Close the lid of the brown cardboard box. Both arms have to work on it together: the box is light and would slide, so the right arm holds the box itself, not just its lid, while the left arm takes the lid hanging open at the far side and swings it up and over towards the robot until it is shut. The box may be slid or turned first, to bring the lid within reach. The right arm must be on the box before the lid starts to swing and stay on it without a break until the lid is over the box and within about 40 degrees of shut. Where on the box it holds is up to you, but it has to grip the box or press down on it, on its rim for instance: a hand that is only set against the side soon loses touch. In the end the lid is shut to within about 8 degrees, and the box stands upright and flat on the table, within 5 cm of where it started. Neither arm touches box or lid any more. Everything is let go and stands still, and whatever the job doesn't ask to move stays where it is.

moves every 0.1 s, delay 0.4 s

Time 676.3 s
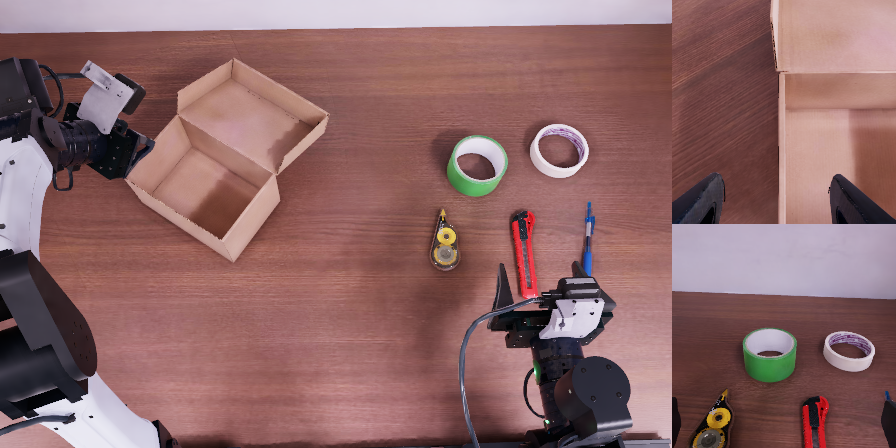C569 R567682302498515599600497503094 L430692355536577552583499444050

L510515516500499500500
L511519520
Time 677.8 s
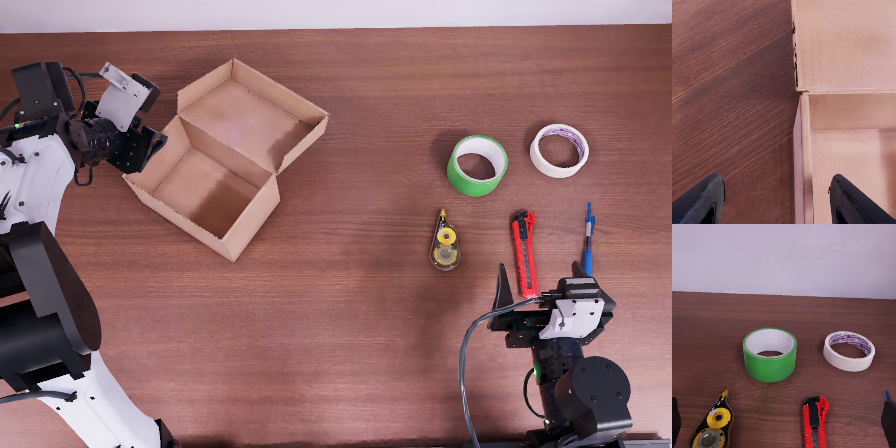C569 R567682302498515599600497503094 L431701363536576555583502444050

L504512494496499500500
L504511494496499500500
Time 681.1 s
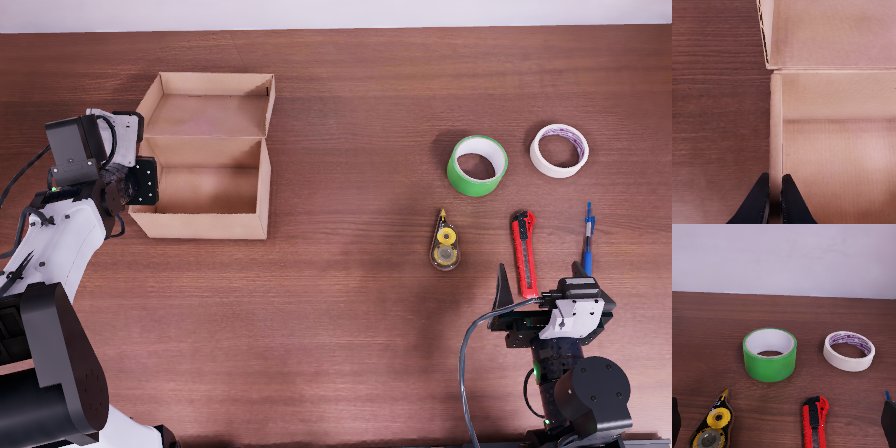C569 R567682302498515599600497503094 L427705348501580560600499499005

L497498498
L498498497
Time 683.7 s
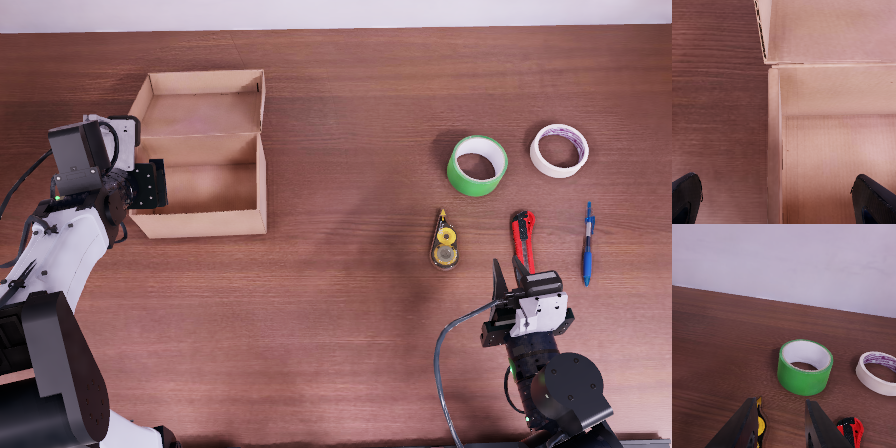C569 R554680304485514598598488516015 L426706346497580560600501503079

R465481510507497481500 L491469517503495474500
R463482510507496481500 L493477519501495471500
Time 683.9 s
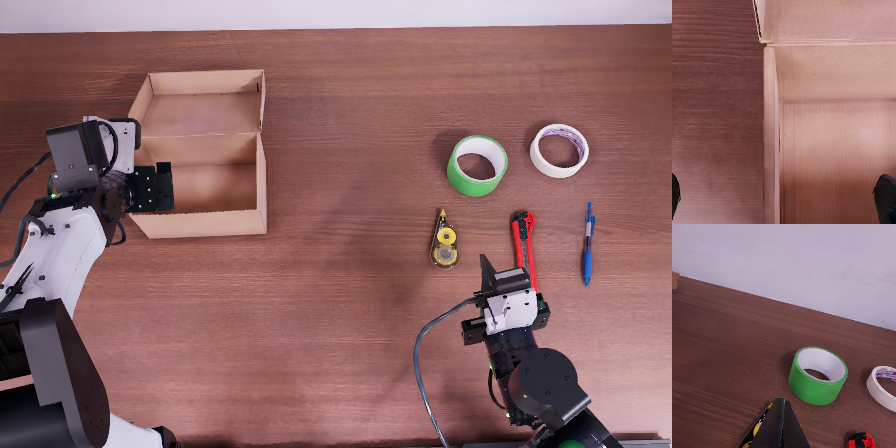C569 R548680305483514597596479520000 L427703345498582558600500503092

R462484509507495481500 L494487521499496469500
R461485510508494482500 L494495522499496468500
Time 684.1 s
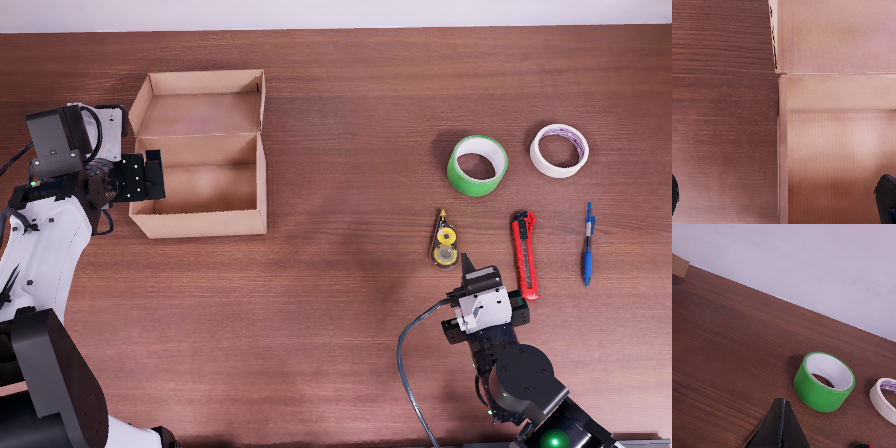C569 R542681306481515597592469523000 L425697346501581558600495505093

R459485509508493482500 L494497524499496468500
R458487509507493482500 L494498525499496468500
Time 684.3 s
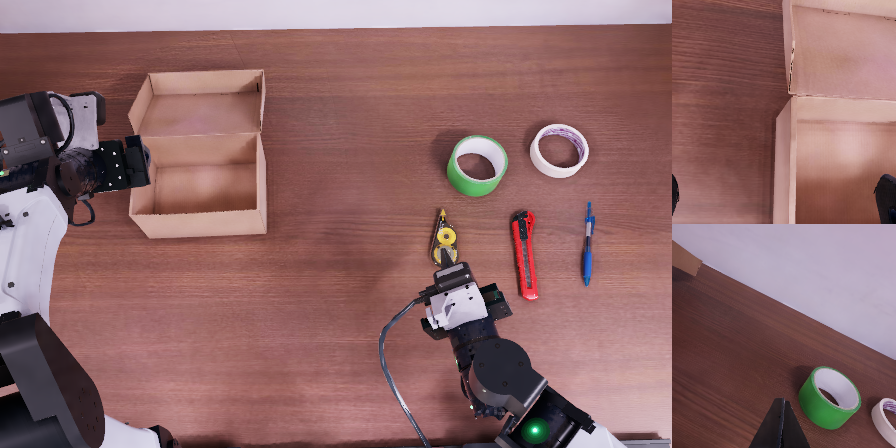C569 R536680307478515596588460526000 L422691347508580559598484508093

R456487509507493483500 L495499526499496468500
R456488510507492483500 L495501526499495468500
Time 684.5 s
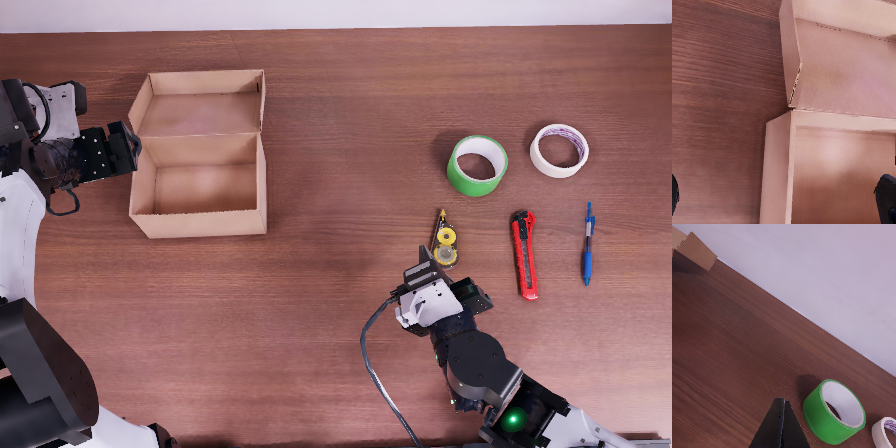C569 R529680308476516596582450529000 L420689349518580558595471511093

R455490509508492483500 L496502525498495467500
R454491509508491484500 L496503525498495467500
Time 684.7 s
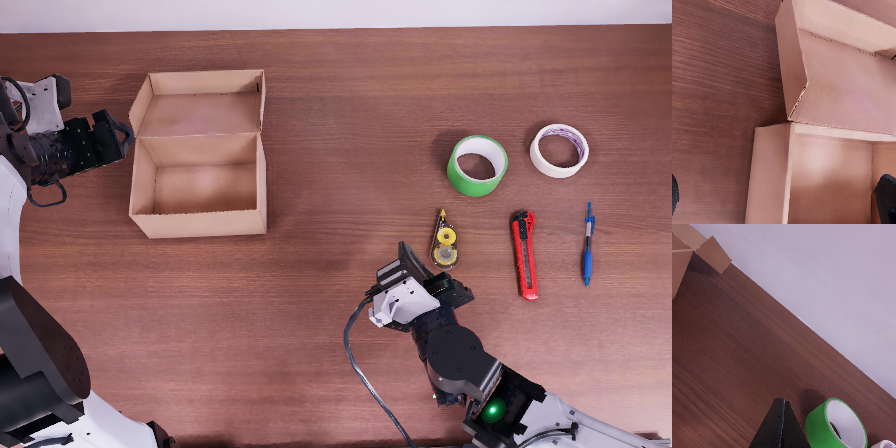C569 R522680310473517595575442532000 L419688352527578557590458514093

R452493508507491483500 L496503525498495467500
R452495507507490483500 L496504524498495467500
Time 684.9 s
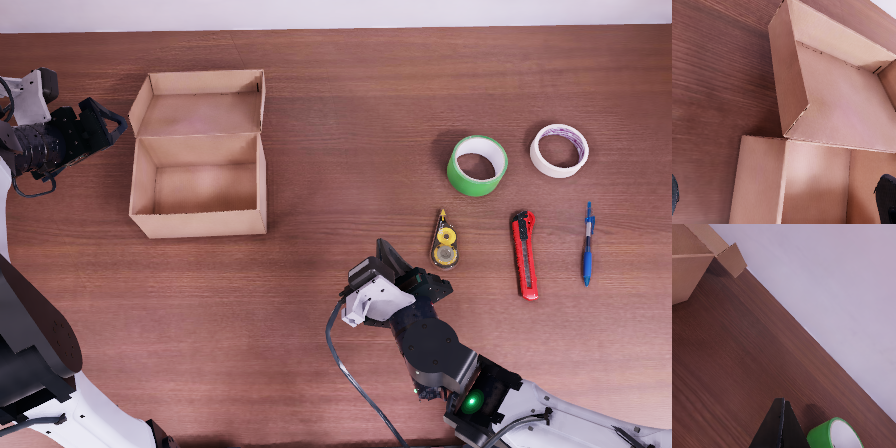C569 R515681311470518594567435534000 L417688355536574556583447517093

R451495507507489484500 L496504524497495467500
R451499506506489483500 L496505523497495466500
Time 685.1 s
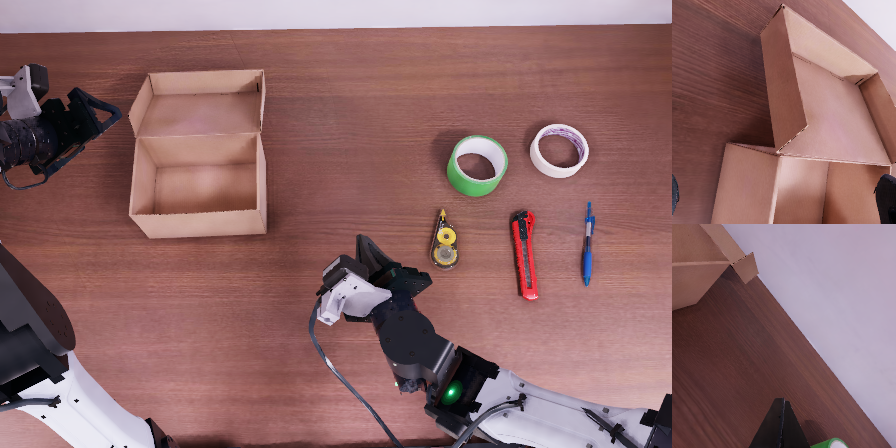C569 R509681312468519593560428535000 L416689358545569556574436520093

R450500506506489483500 L496505523497495466500
R453500505506489484500 L497505521496496468500
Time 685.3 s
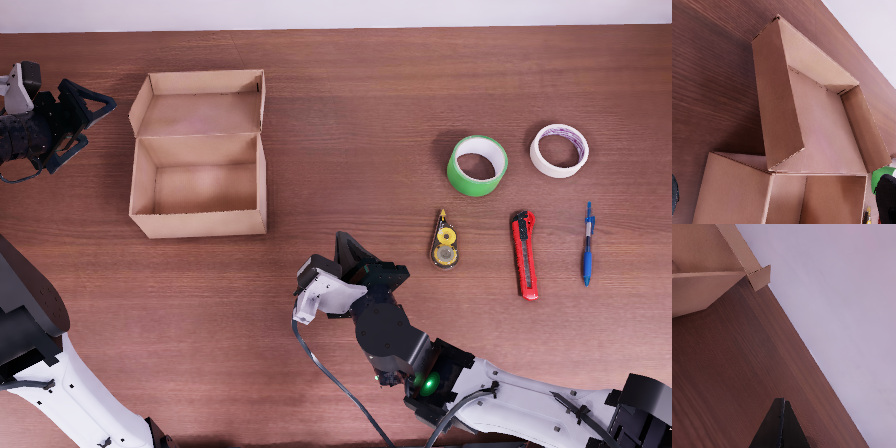C569 R502682314465520592551422536000 L415690361553563557564427523093

R458501504505490486500 L496504519497496471500
R464500503505491488500 L496503516498497474500
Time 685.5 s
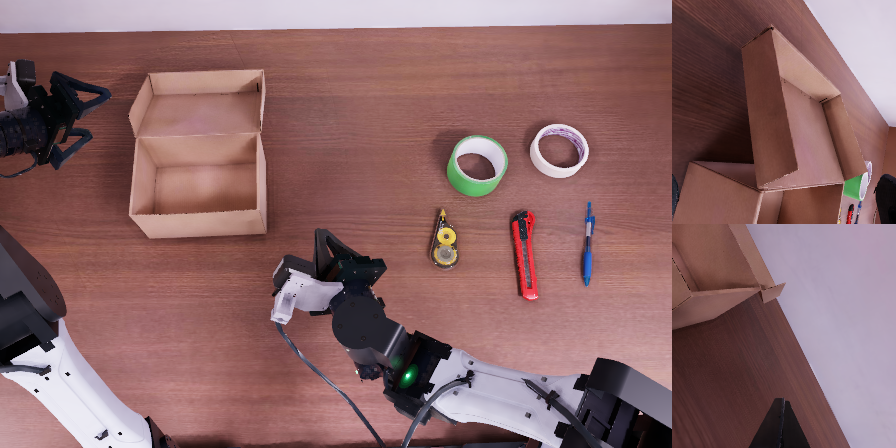C569 R495683315463521590542417537000 L414690365559556557553419525093

R474497501504493492500 L497502511498498480500
R477497501504494494500 L496503509498498483500
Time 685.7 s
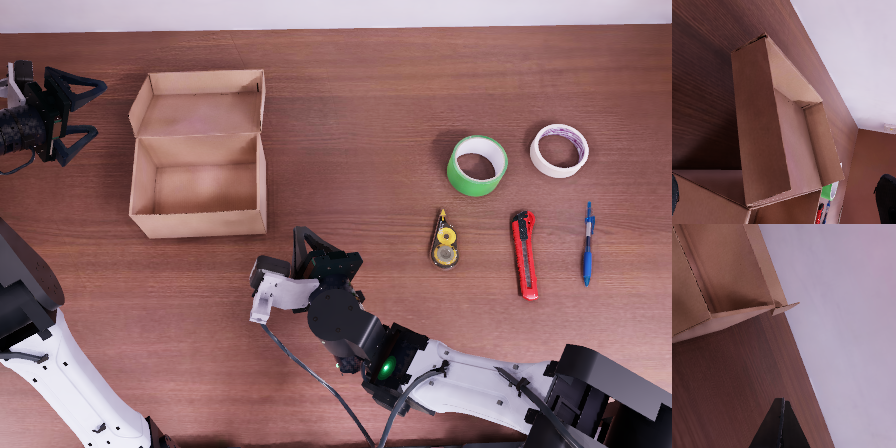C569 R488684316460523589533413537000 L414691368565549558540413528093

R478497501503495495500 L496504510498498485500
R477498501503495495500 L495506509498499485500
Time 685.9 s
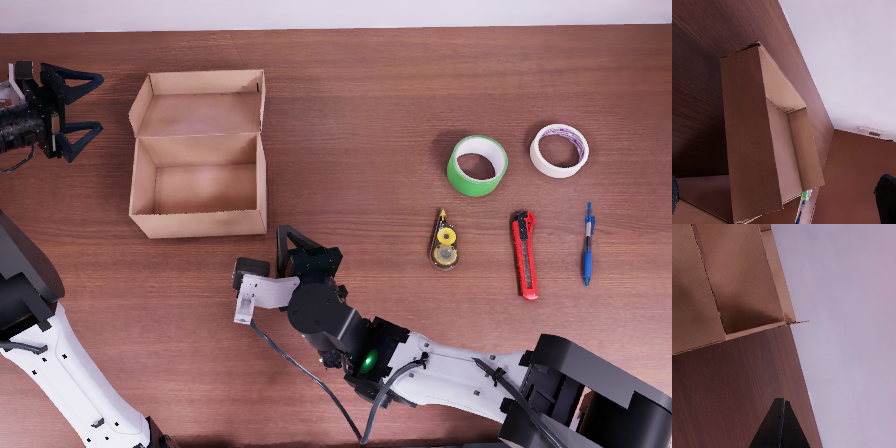C569 R483686317458525587524410537000 L414692371569542559529409530093

R479497500502495495500 L496509507497499485500
R481497501502496496500 L496510507498499487500
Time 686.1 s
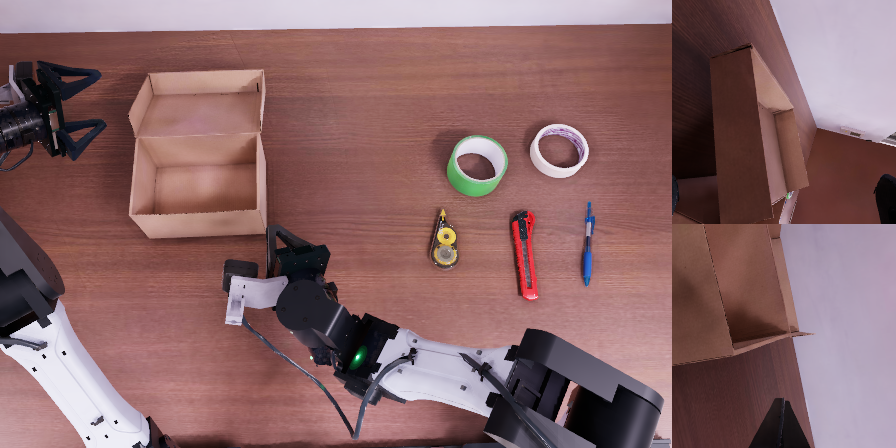C569 R480686318457526586519409537000 L414691372572537559522407531093

R482496501503496497500 L496509506497499488500
R482496500503496497500 L497511504496499487500
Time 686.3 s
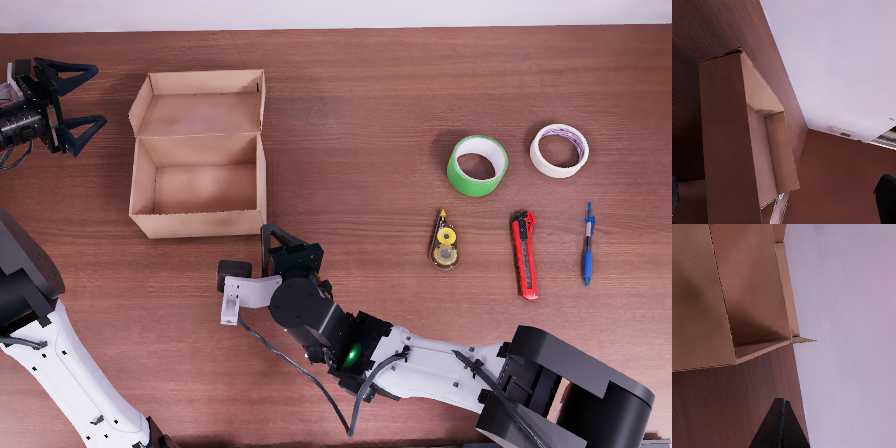C569 R478687318457527586516408537000 L414691373572534560518407531093

R482497500502496497500 L496514504496500487500
R484495500502496498500 L498515501495500488500
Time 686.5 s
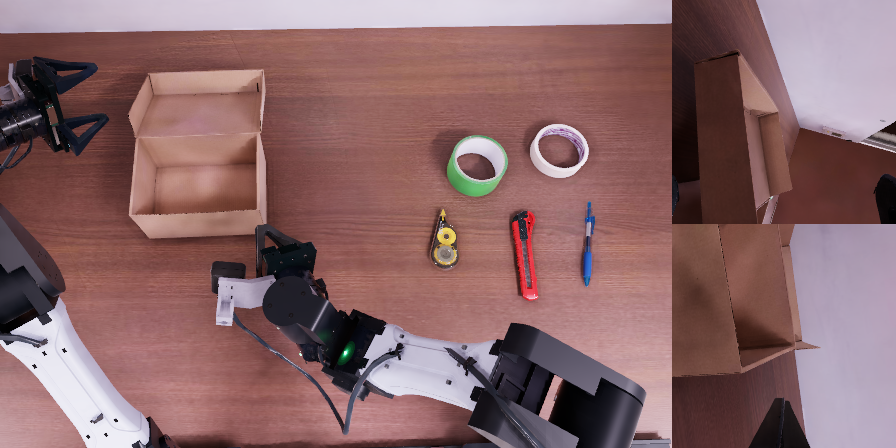C569 R476688318456528585513408537000 L413691374573531561514406531093

R487494500502497499500 L498517500495500490500
R489495499 L497514500497500492500
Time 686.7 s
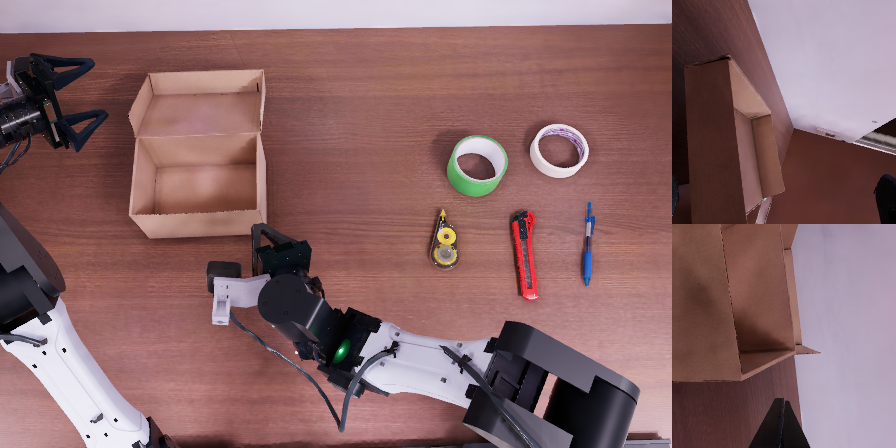C569 R475688319456528585510407536000 L413690375574528562511405530093

R489495499 L497514499497501493500
R489495499 L498515499497501493500
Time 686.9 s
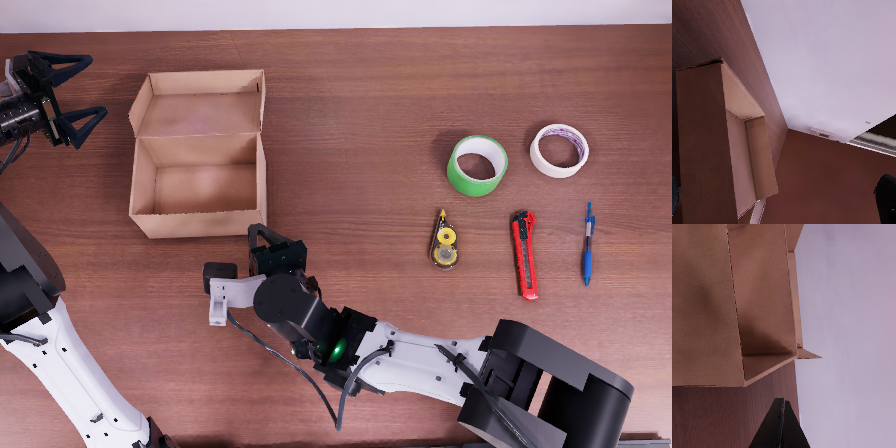C569 R474688319455529585508407536000 L413689376574526562508405531093

R490495499 L497513500498500495500
R493496499 L498504501
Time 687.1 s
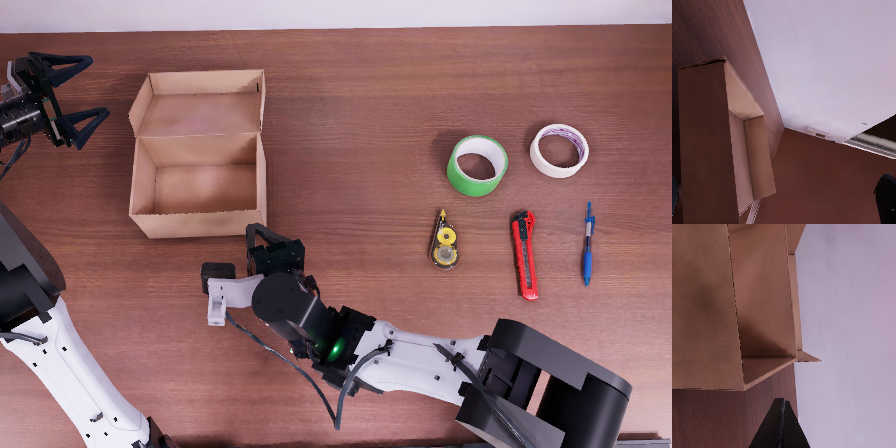C569 R473688319455529585508407536000 L413690376574526562506405532093

R496498500 L499497500
R497499500 L500498499
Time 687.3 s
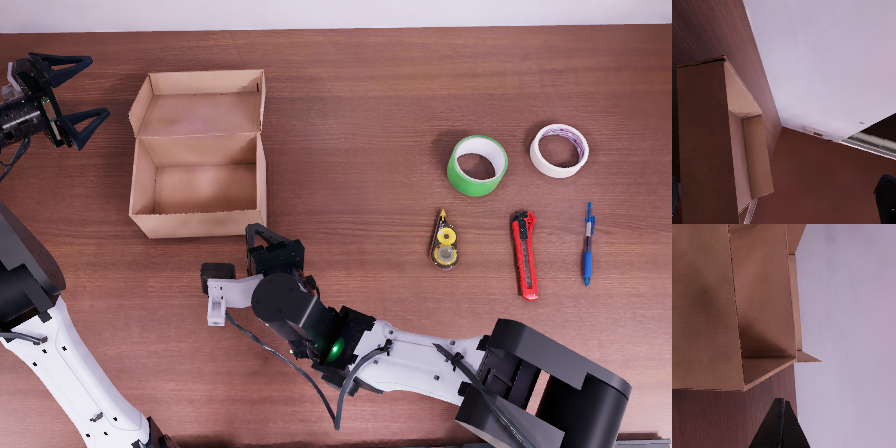C569 R473688319455529584507407536000 L413691376575525561504406533093

hold
hold
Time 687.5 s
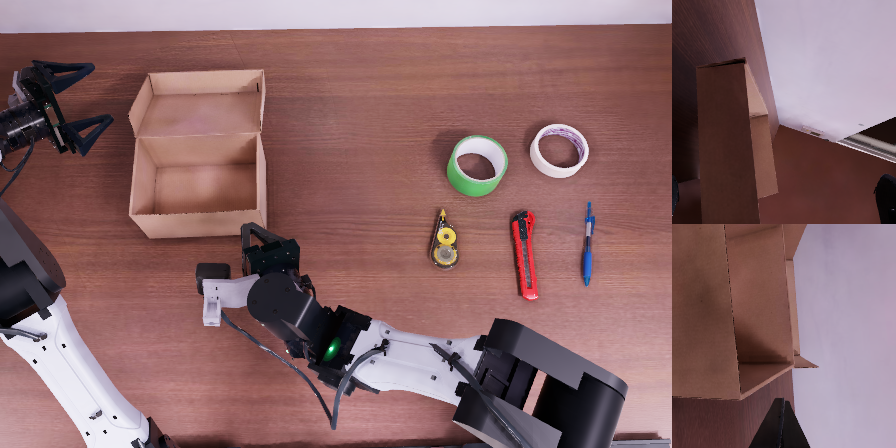C569 R471687319454528584507407535000 L412694376576523561501406534093

hold
hold
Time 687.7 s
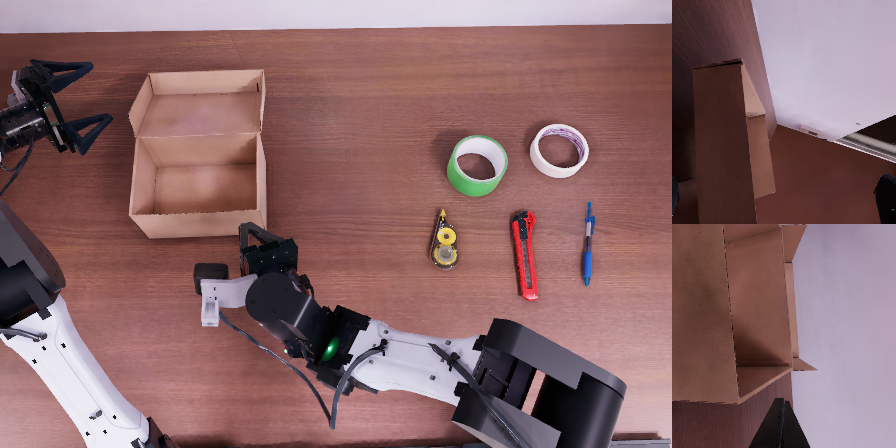C569 R471687319454528584507406535000 L412694376576523561501406534093

R493498513504500497500 L508508502500503500500
R486496526508500493500 L515517505500505501500
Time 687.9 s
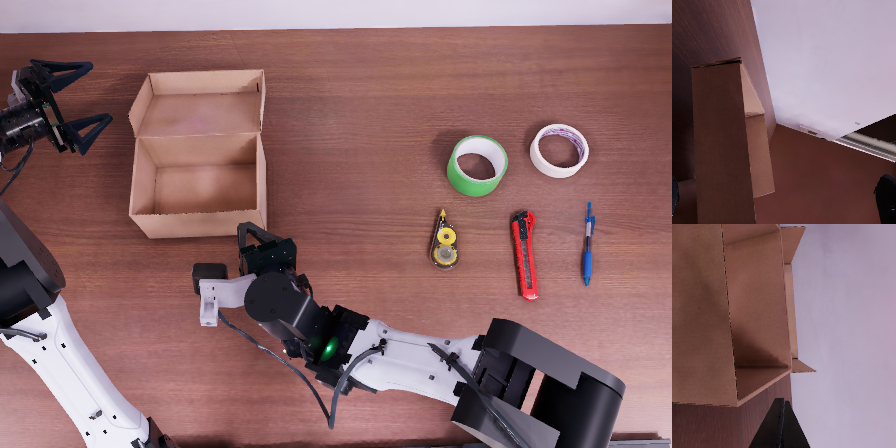C569 R471687319454528584507406535000 L412693376576522561500406534093

R484496531510500491500 L519522507501506501500
R487504533512500489500 L524524512502507502500
R490512533513501489500 L532520515502509502500
R493518529511500489500 L532513516503509502500
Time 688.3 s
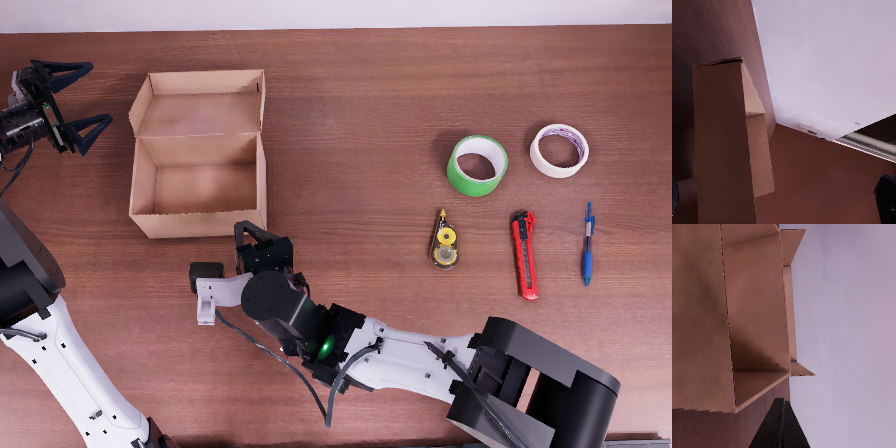C569 R468687320453527584505406533000 L412694376576522560500406535093

R499523518507501491500 L528509515504507502500
R504519511504501495500 L522505512504506502500
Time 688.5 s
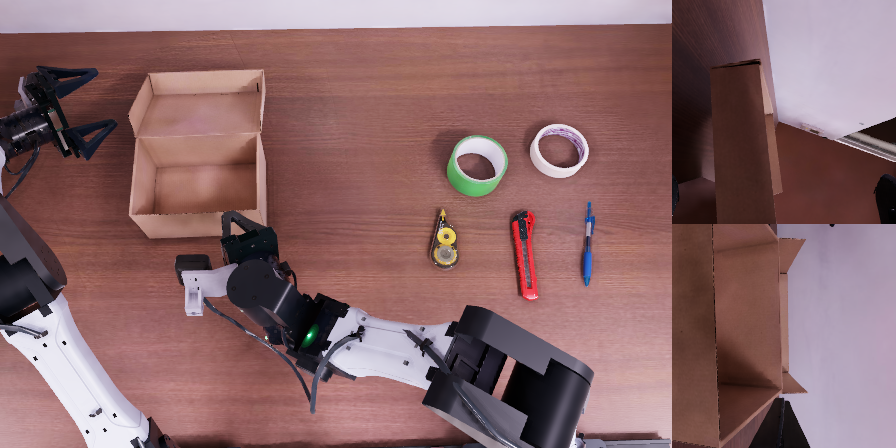C569 R464687324453525585501404528000 L413698376577523559500407536093

R504514506502501498500 L517504511502505501500
R505513505 L516504510502504501500
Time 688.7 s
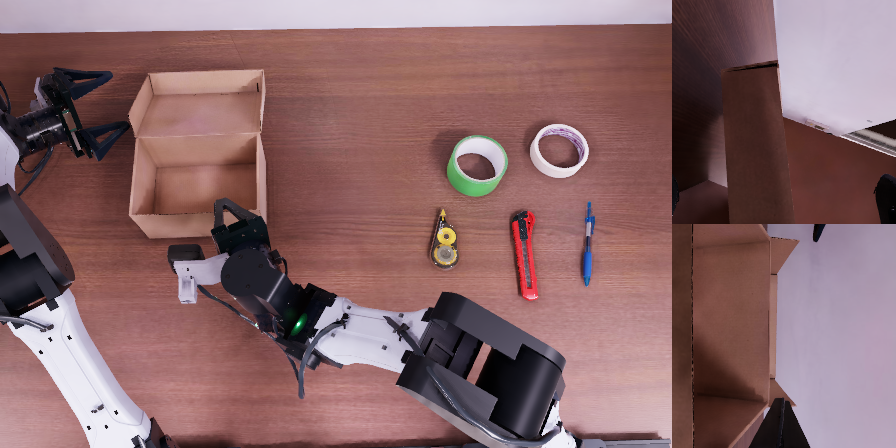C569 R461689329454521586496403522000 L418702378580523556501407537093

R506512505 L516504508502504501500
R506512504 L515503507502504501500
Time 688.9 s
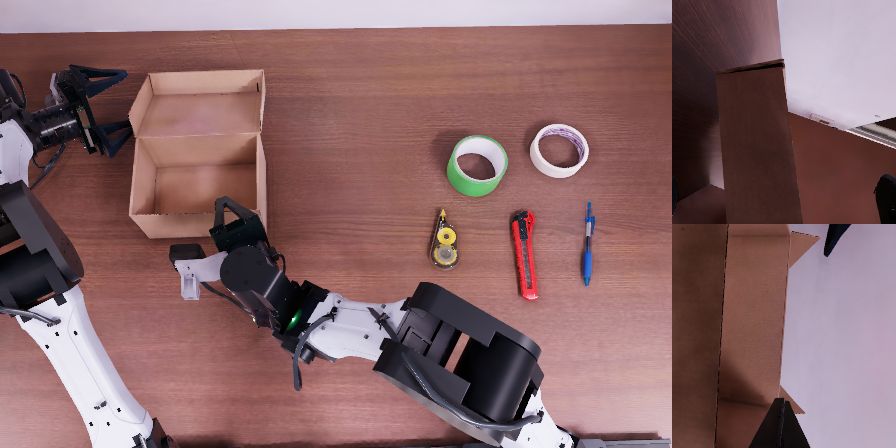C569 R461694331455521587491402519000 L422703380581523554503406535093

R507512504 L514504507501503501500
R507512504 L514504507501503501500
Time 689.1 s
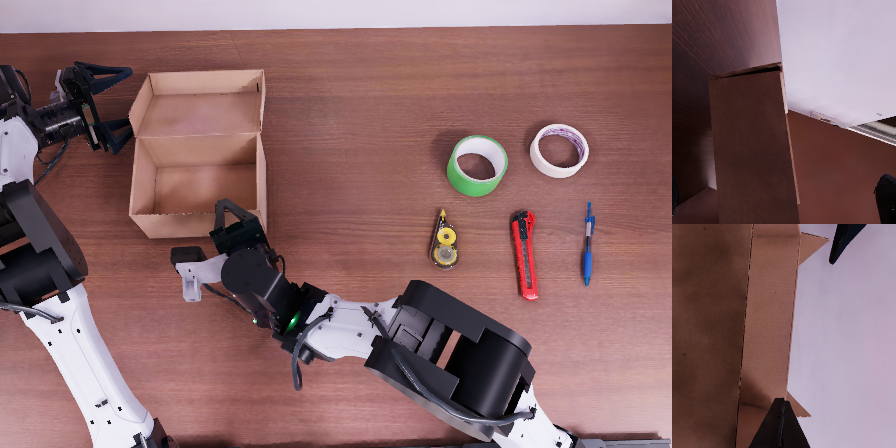C569 R460696331455520587490402518000 L423704381582523552504406535093

R508513503 L514504507501503501500
R508513503 L513504507501503501500
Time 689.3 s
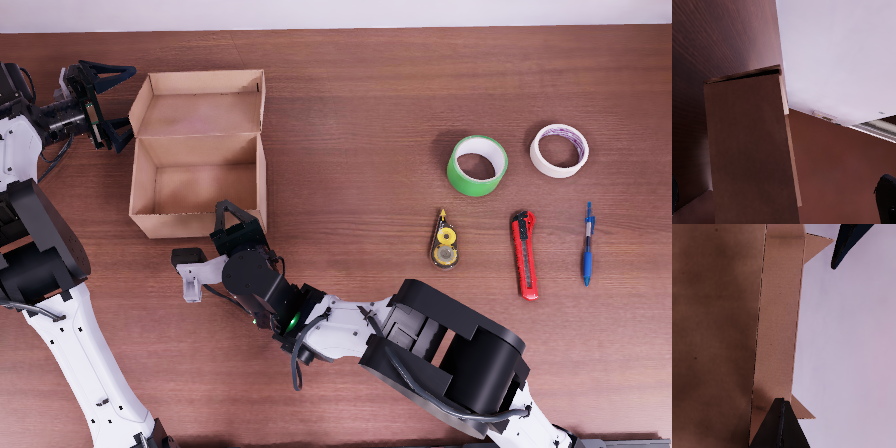C569 R460697331455520587490402518000 L424704382582523552504406534093

R508513503 L511504506501503501500
R509512503 L509503505
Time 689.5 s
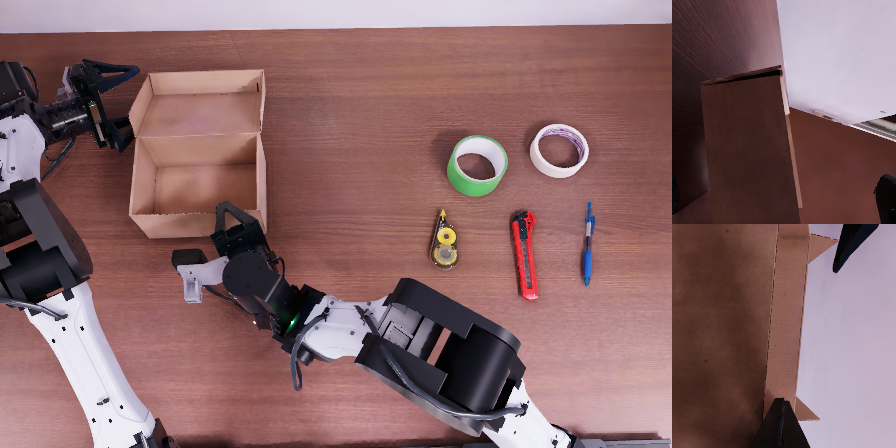C569 R460699331455520587491402517000 L425704382583523551505406534093

R509513503 L508502504
R509513503 L508502504
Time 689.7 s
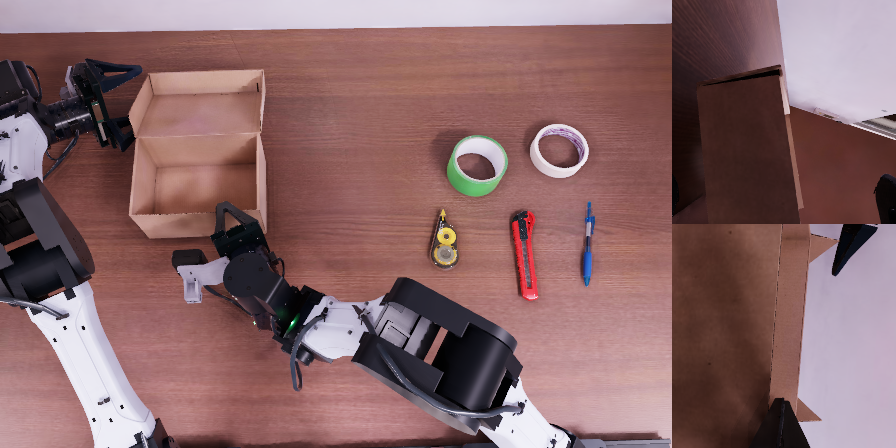C569 R460699331455519587492402517000 L426705382583523551505406534093

R509513502 L508502504
R509513503 L508502503
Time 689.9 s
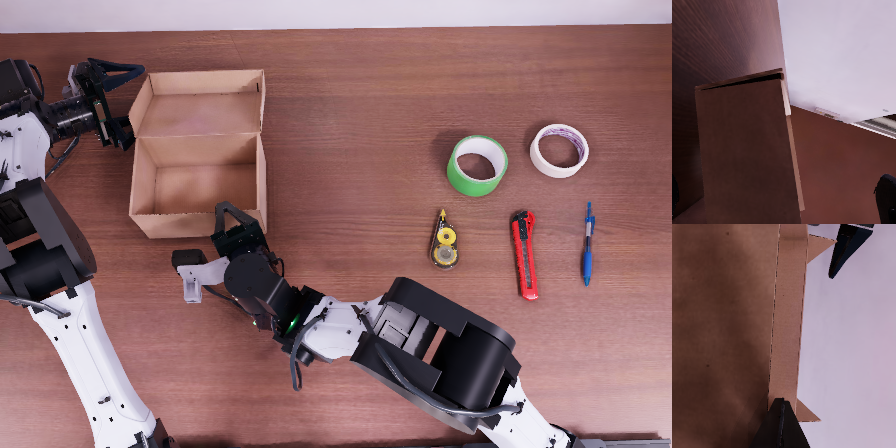C569 R460699332455518587492402516000 L427705383583523550505406534093

R509512502499501498500 L506502502
R508512502499501497500 L502500501
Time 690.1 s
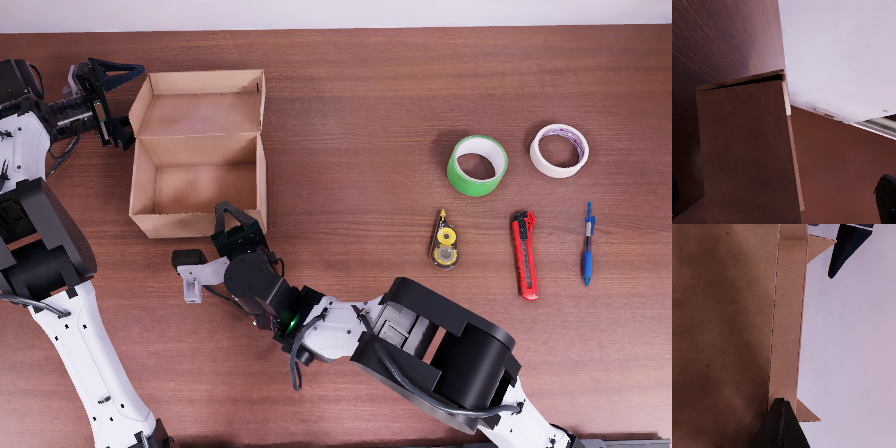C569 R460699332455518587492402516000 L427705383584523550505406534093

R508512502498501497500
R508512502498502497500
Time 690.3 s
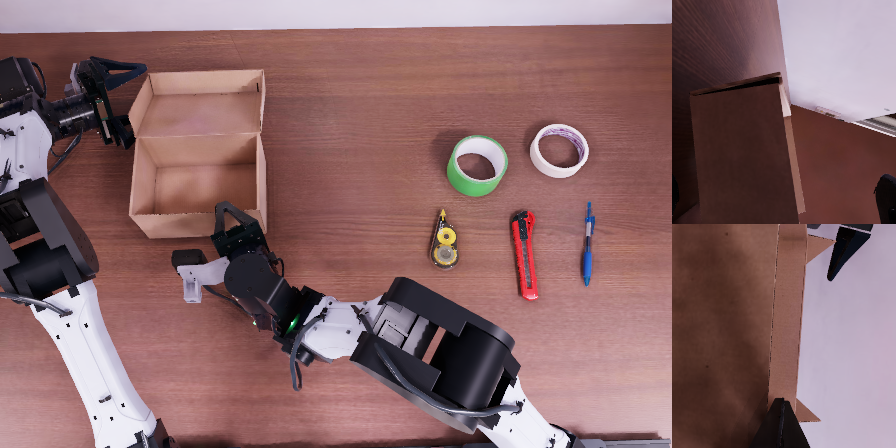C569 R460699332455518587493402516000 L428705384584523549506406534093

R507512502498502497500
R507511502498502497500
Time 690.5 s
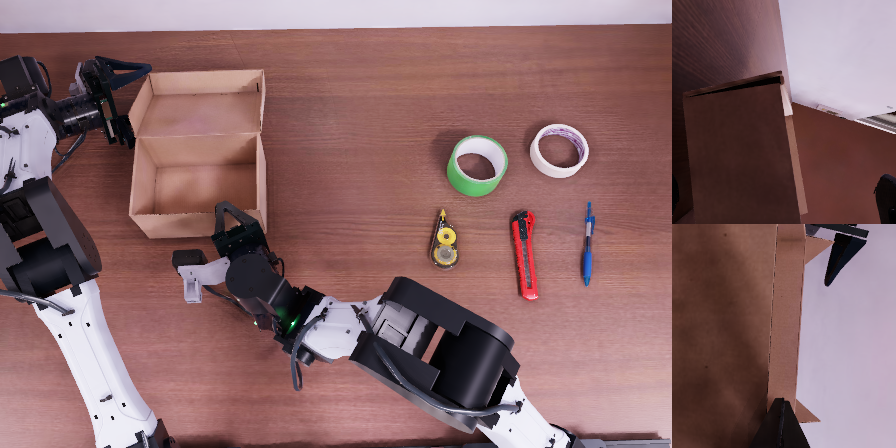C569 R460699332454517587493401516000 L429705384584523549506406533093

R507511502498502497500
R507511502498502497500
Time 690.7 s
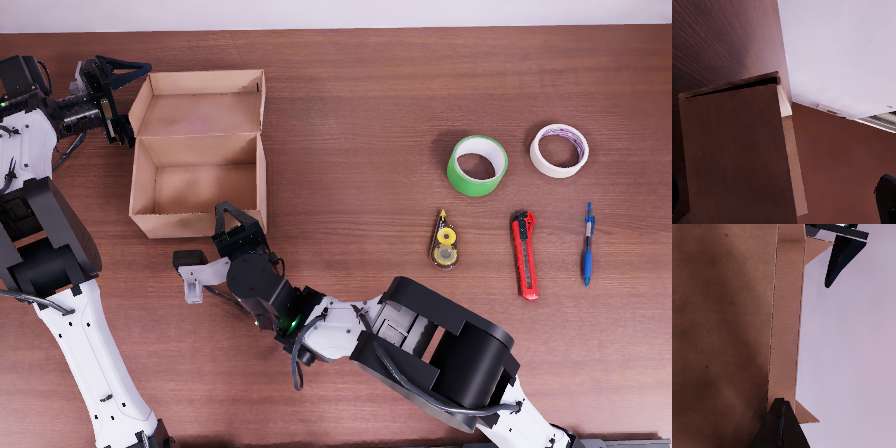C569 R460699331454517587493401515000 L429705384584523548507406533093

R507511502498502497500
R507511502498502497500
R507511502498502497500
R507511502498502497500
R507511502498502497500
R507510502499502497500
R507510502499502497500
R507511502498502497500 L500495502501500500500
R507511502498502497500 L501489504503501501500
R507510502499502498500 L502483504507502503500
R507509502499502498500 L502480504511503505500
R507511502498502497500 L505479501517504507500
R507511502498503497500 L506476499522505510500
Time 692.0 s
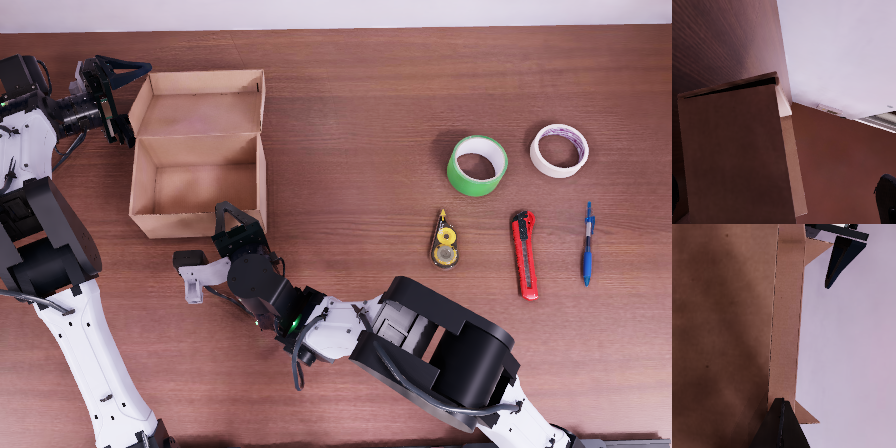C569 R460699331453517587493401515000 L429705384584523549507406533093

R507510502498503498500 L509472496525506511500
R507509502499503498500 L511461493527507512500
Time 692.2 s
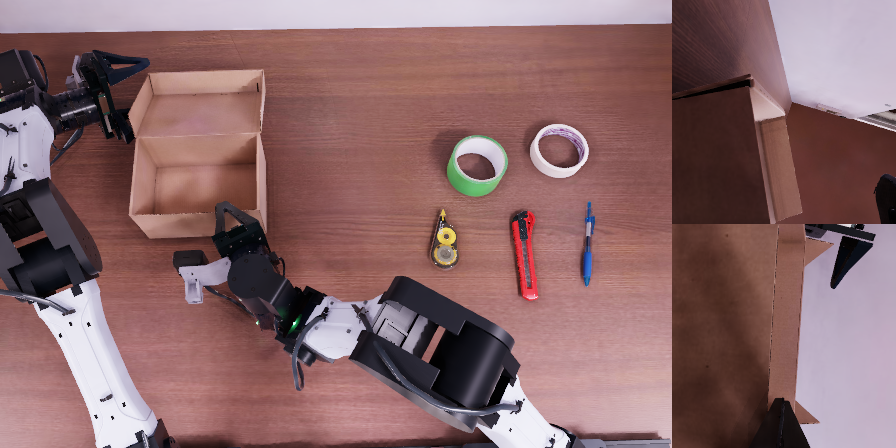C569 R460699331453517587493401515000 L429703385584523549508405530093

R507509502499503498500 L511451493530508514500
R507510502498503497500 L512448492532508515500
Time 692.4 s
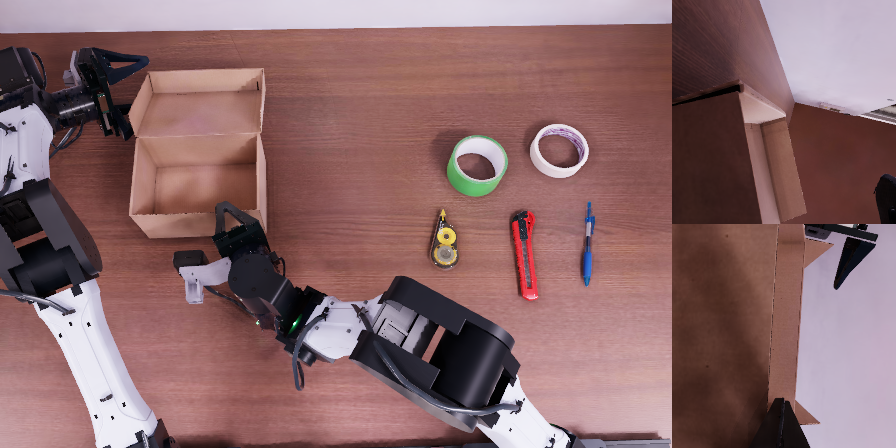C569 R460699331453517587493401515000 L428702385584522549512404524093

R507511502498503497500 L512451489532509516500
R507509502499503498500 L513454488531509516500
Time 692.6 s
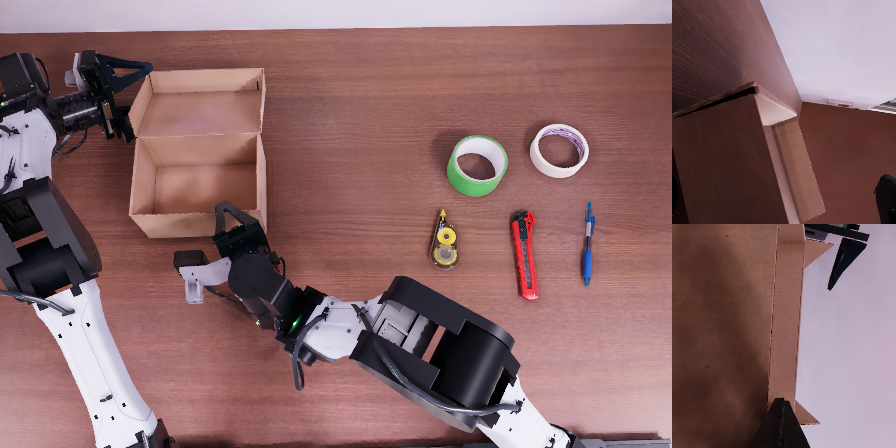C569 R460699331453517587493401515000 L429704385584522549517403516093

R507509502499503498500 L513456486531509517500
R507510502498503497500 L513456485531508517500
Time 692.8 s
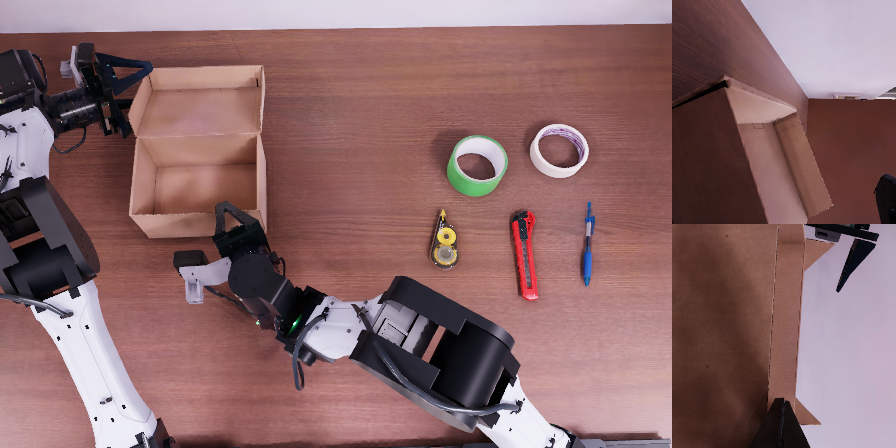C569 R460699331453517587493401515000 L429700384584522550523403504093

R507511502498503497500 L513456484531508517500
R506509502499503498500 L512457483531509518500
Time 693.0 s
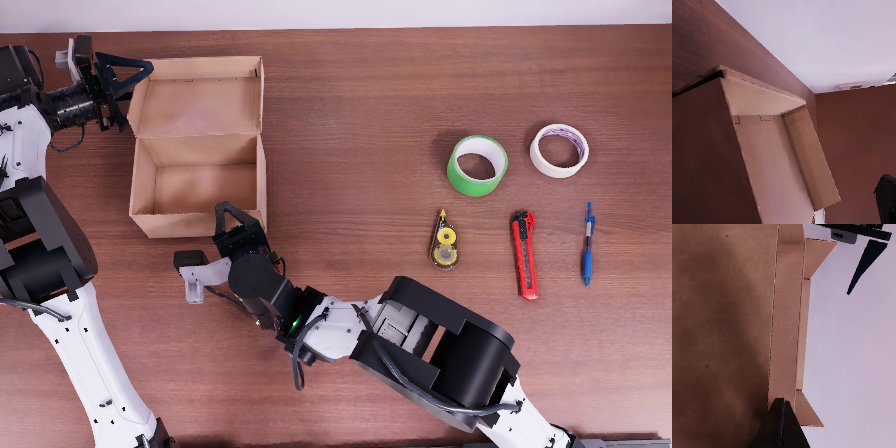C569 R460699331453517587493401515000 L430697383584522550530405491093

R506509502499503498500 L511458481531509518500
R507510502498503498500 L511461480531509519500
